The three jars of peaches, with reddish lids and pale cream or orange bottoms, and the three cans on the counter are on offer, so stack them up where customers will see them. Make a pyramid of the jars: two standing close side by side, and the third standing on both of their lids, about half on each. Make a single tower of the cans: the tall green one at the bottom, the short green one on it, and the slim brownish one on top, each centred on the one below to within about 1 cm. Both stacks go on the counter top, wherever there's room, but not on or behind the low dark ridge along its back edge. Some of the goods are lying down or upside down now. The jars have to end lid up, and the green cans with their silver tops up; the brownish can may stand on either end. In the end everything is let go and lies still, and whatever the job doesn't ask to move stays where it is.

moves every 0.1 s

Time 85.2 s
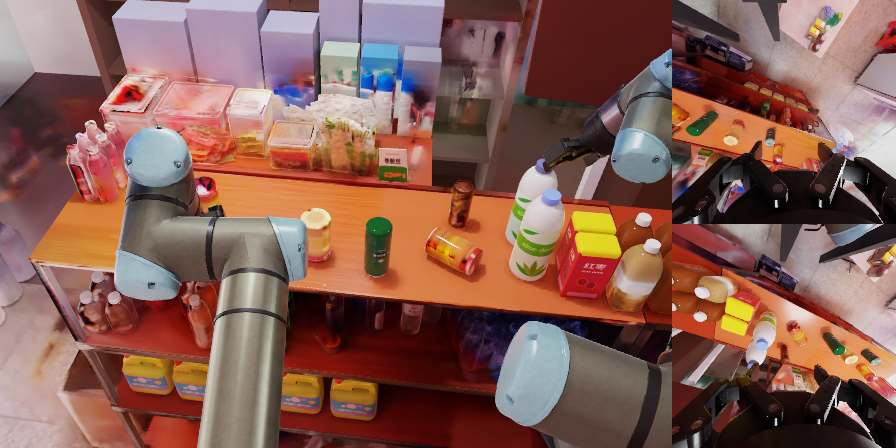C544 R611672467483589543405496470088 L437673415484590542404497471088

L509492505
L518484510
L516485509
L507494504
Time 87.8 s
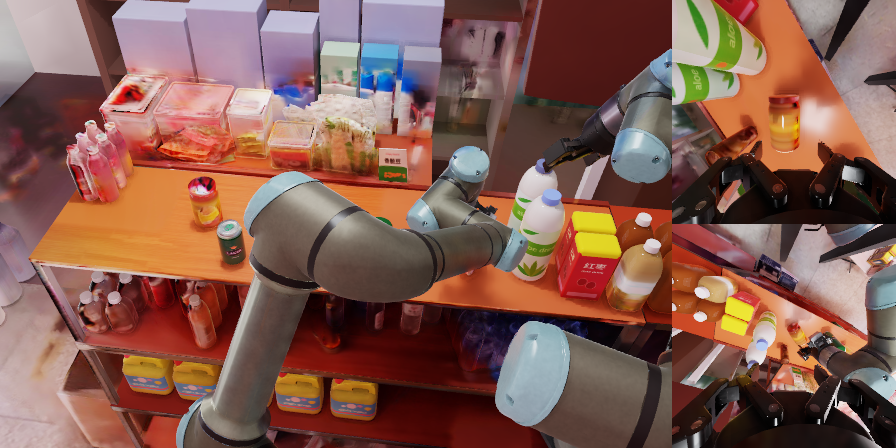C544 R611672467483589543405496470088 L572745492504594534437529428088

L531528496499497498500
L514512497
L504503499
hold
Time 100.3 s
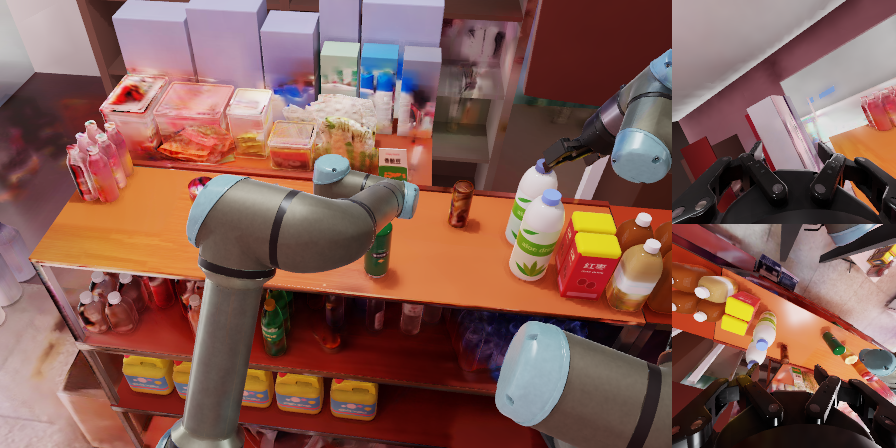C544 R611672467483589543405496470088 L430712464401492488485547587088

L521503467466502518500
L524496471464503521500
L527489478464504523500
L531483485463505525500
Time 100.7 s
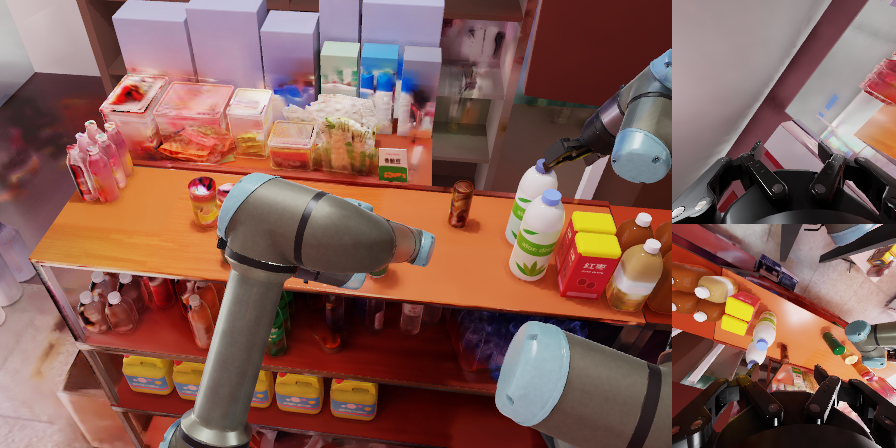C544 R611672467483589543405496470088 L438710454407464502472575560088

L537481494464506527500
L544480503463508529500
L550483513464509531500
L557487520464510532500
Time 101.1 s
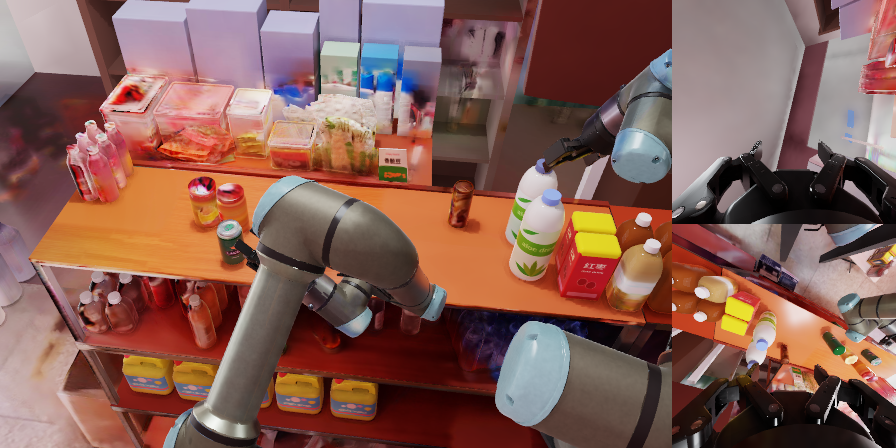C544 R611672467483589543405496470088 L454703456427440532447580527088

L563495526465511532500
L569504530466513531500
L572516532467513531500
L574527531468514530500
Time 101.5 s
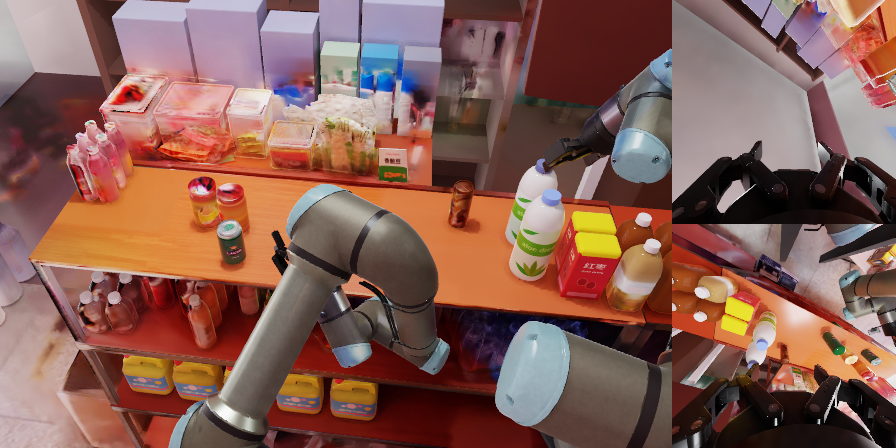C544 R611672467483589543405496470088 L479705467459439568421561506088

L574537527469514530500
L571545523470514528500
L566552518471513527500
L560556512473512525500
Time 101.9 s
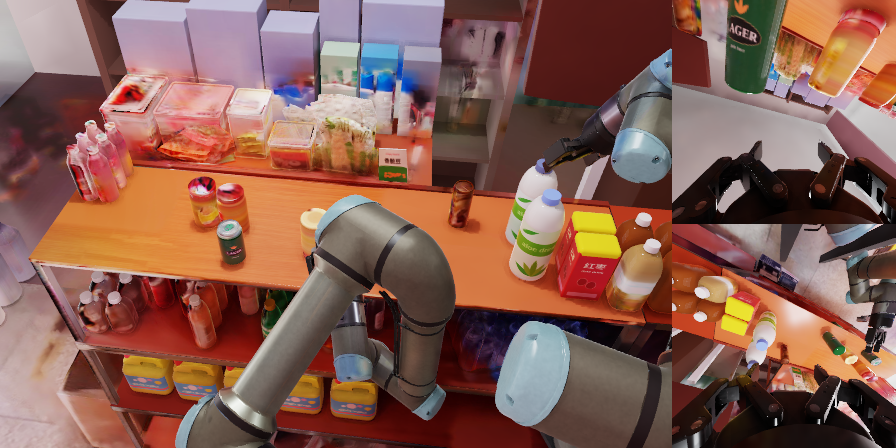C544 R611672467483589543405496470088 L504721475491461592405531503088

L553558506476511523500
L545557501479510520500
L537554498481509517500
L529548495483508515500
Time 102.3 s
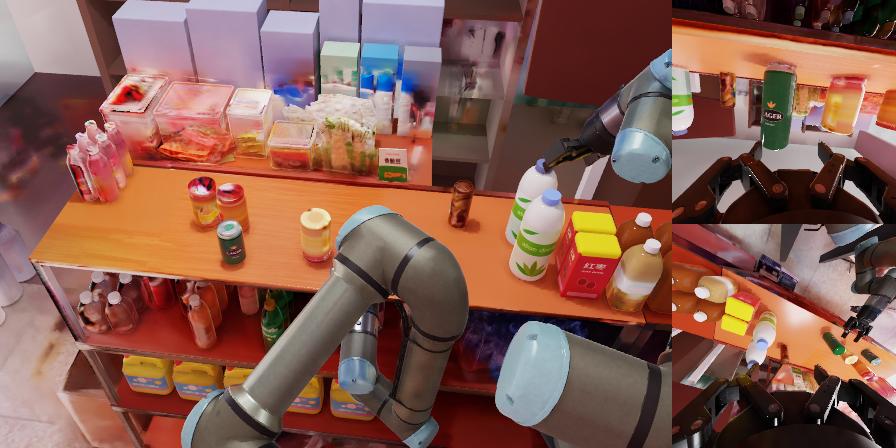C544 R611672467483589543405496470088 L520741476509487599401509510088

L522540494486506512500
L515530494490504509500
L509518496494502505500
L503508498498501502500
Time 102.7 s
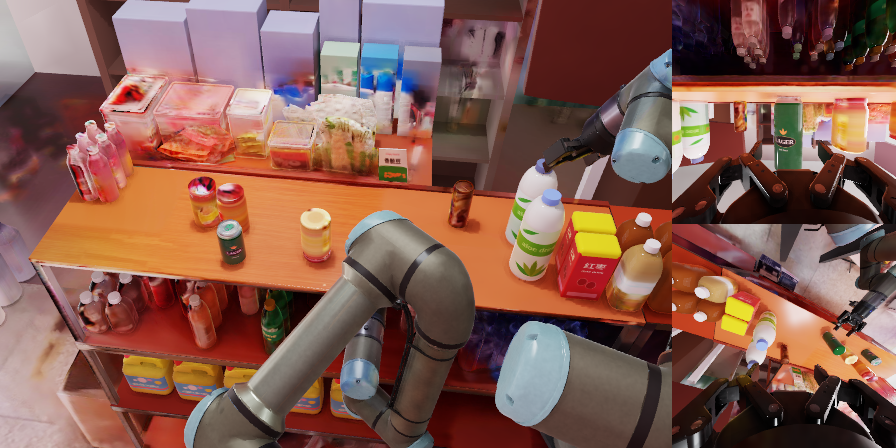C544 R611672467483589543405496470088 L525751474514500599401500514088

L500502500
L500501500
hold
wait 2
L502502511
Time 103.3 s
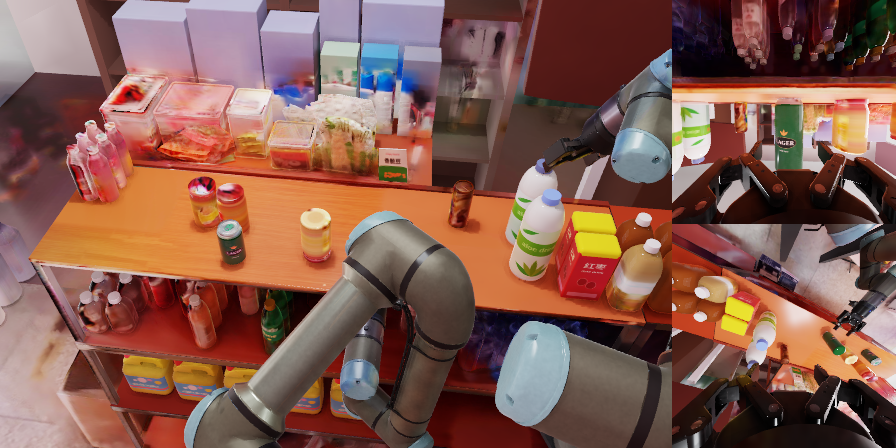C544 R611672467483589543405496470088 L525751474515500599401500515088

L507502537
L509500563
L507495561
L502495534
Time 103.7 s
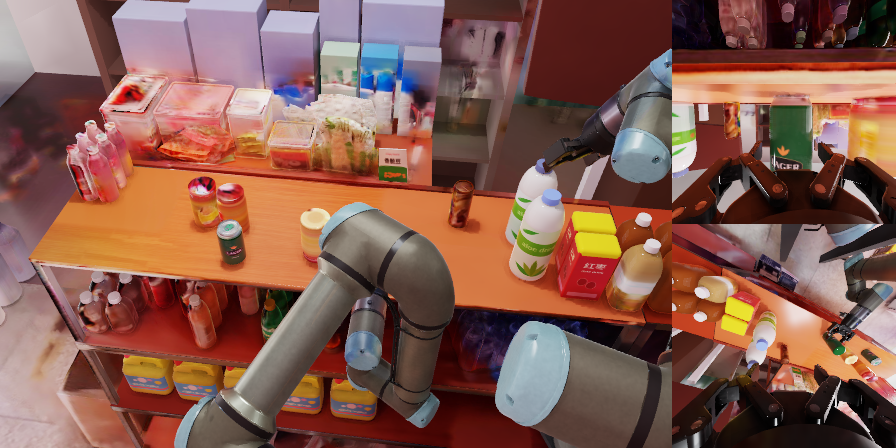C544 R611672467483589543405496470088 L528752492515500599401500515088

L500497509
hold
hold
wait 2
L500499500500500500460
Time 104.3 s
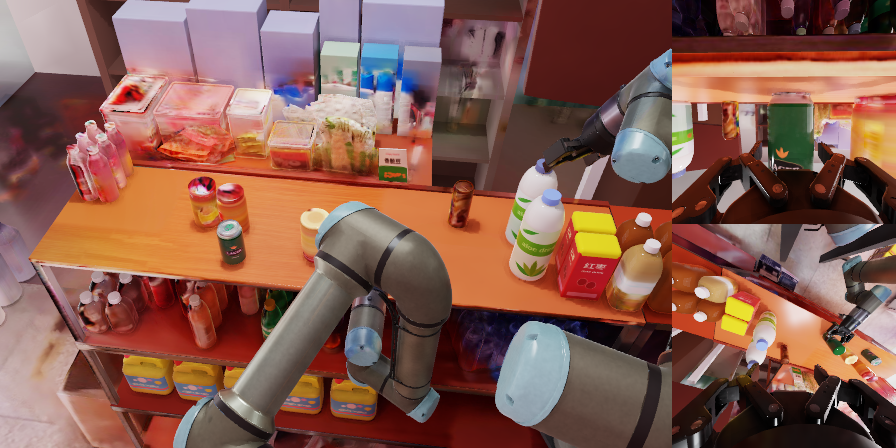C544 R611672467483589543405496470088 L528751493515500599401500515087

L500500500500500501460
L500499500500500500460
L500499501500500500460
L500499500500500500460
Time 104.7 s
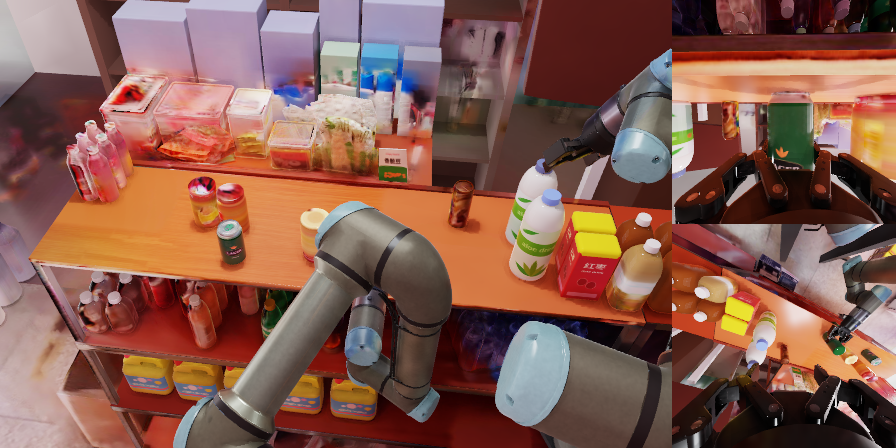C544 R611672467483589543405496470088 L528751493515500599401500515063

L500498500500500500460
L500486500500500500460
L500474500
L518464501499501494490
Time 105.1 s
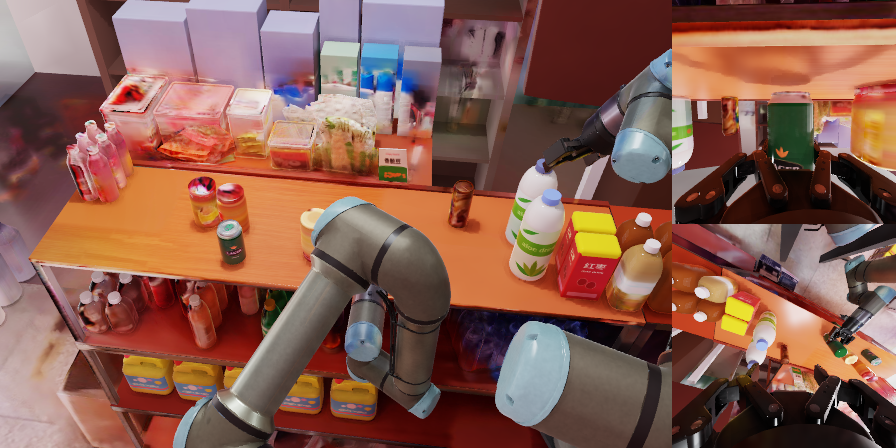C544 R611672467483589543405496470088 L528746493515500599401501515063

L535463501499501488490
L532475501495501466490
L514488500492500449490
L500499500490500436490
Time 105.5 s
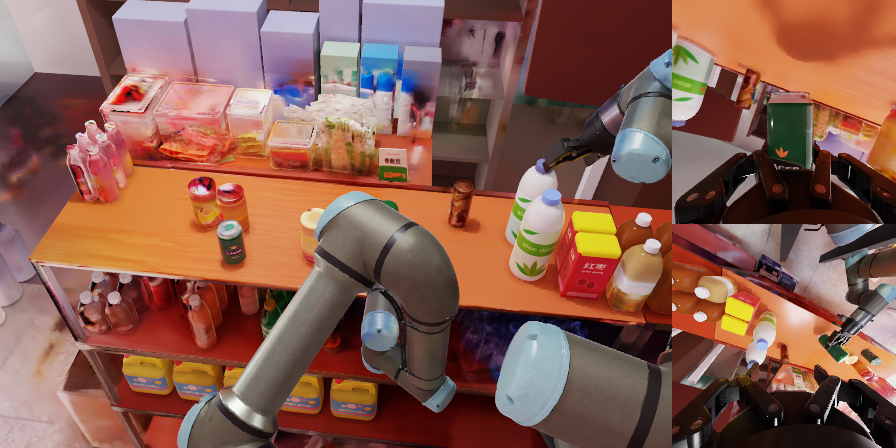C544 R611672467483589543405496470088 L536738494515500599411544514063

L500499500490500436490
L500499500490500437490
L500501500489500437490
L500500500490500437490
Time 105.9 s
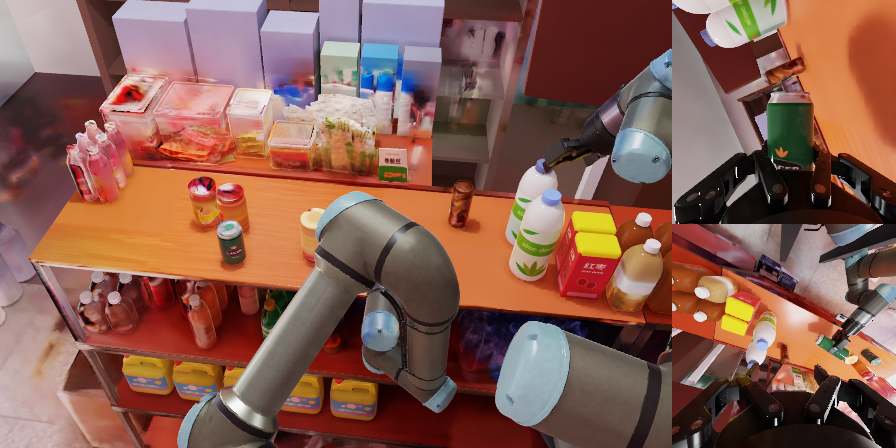C544 R611672467483589543405496470088 L536738494515501599470595504063

L500499500490500436490
L501499500490500436490
L501500500490500436490
L501500500490500436490
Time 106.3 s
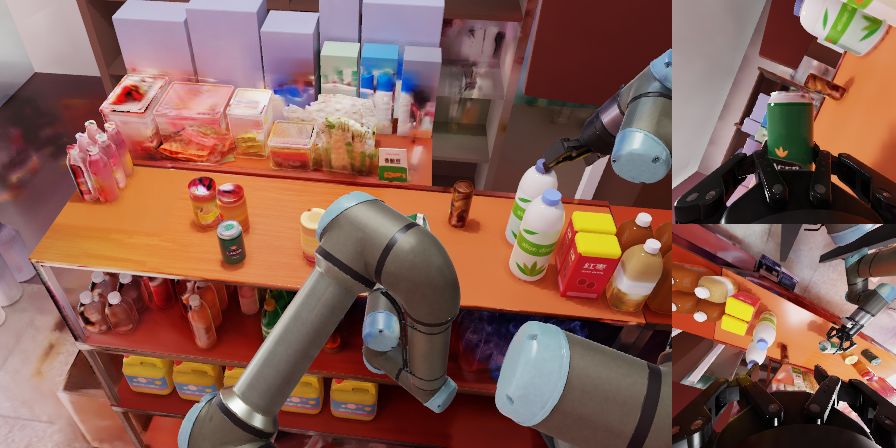C544 R611672467483589543405496470088 L536738494515500599549587492063

L500499500490500436490
L500500500490500436490
L500500500490500437490
L500499500493500460490
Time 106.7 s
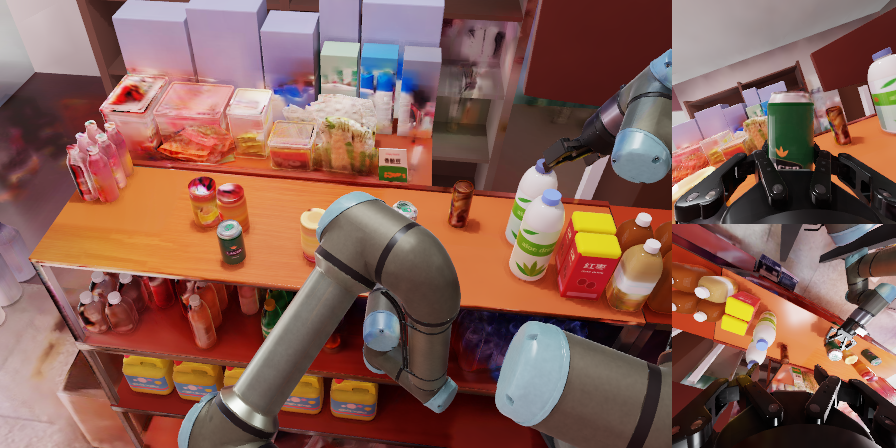C544 R611672467483589543405496470088 L536738494515500599595526485063

L501499500497500483490
hold
hold
hold
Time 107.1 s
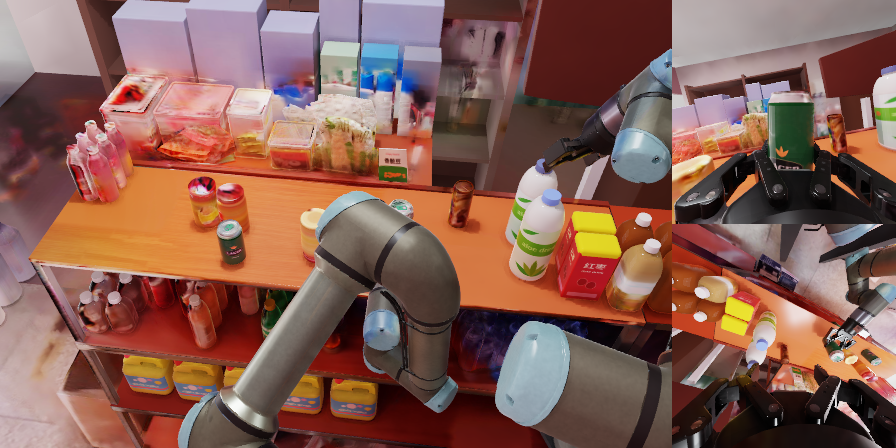C544 R611672467483589543405496470088 L536738494515500599597519485063

hold
L503511501499504494490
L508531500497511484490
L509540499495514480490
L506528499497509487490
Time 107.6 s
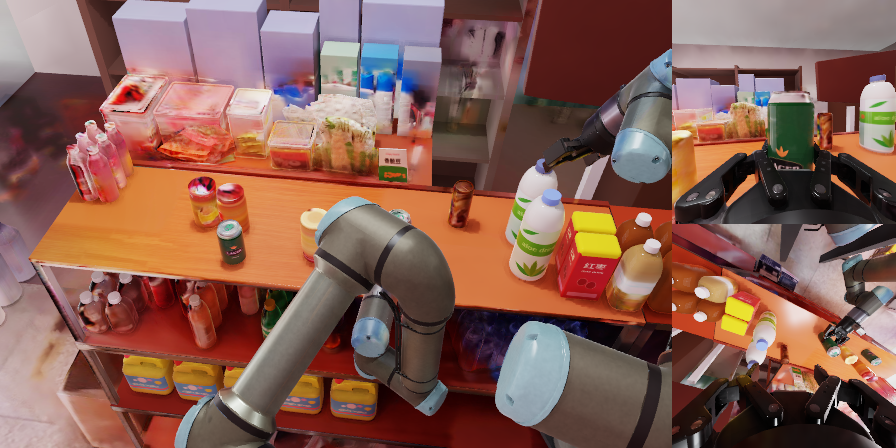C544 R611672467483589543405496470088 L539747493527500596596502473063

L501509500499503496490
hold
hold
hold
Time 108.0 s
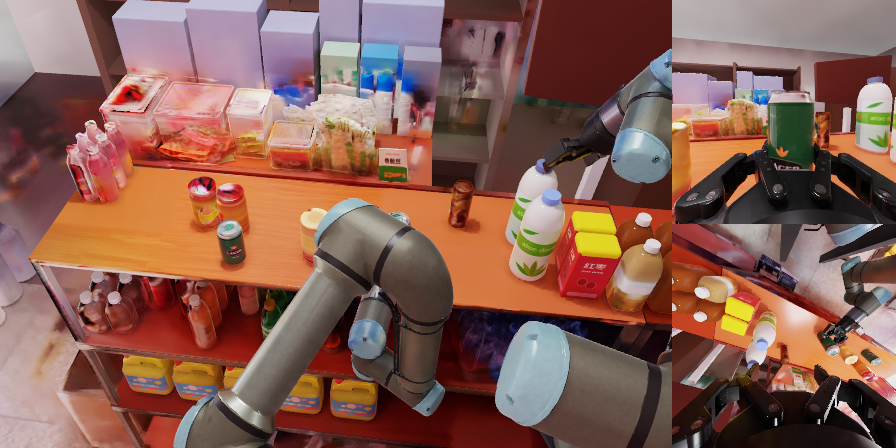C544 R611672467483589543405496470088 L539748493528500596596500472063

hold
L499501500
L500502500
L500503500
L500503500
L500503500
L501503500
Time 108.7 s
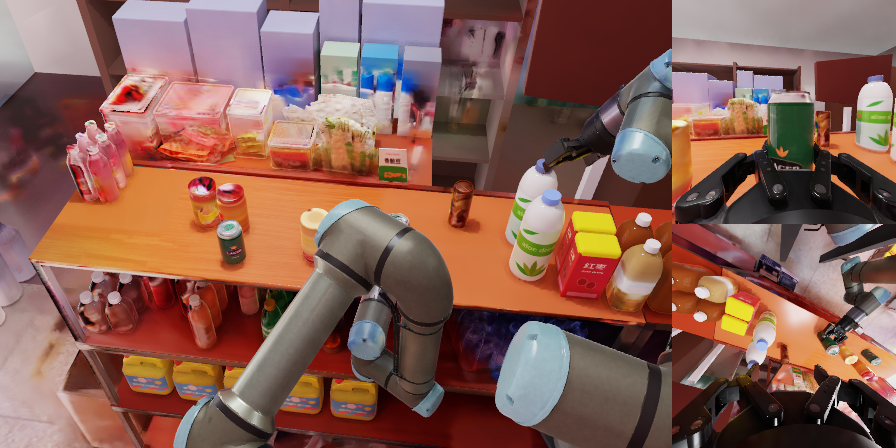C544 R611672467483589543405496470088 L539749493528500596596500472063

L501503500
L501503500
L501503500
L501503500
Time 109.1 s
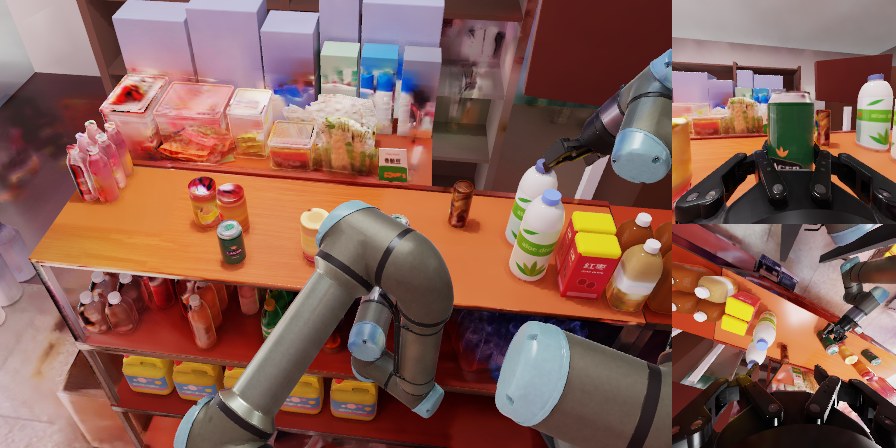C544 R611672467483589543405496470088 L539751493528500596596500472063

L501503500
L500503500
L501503500
L501502500
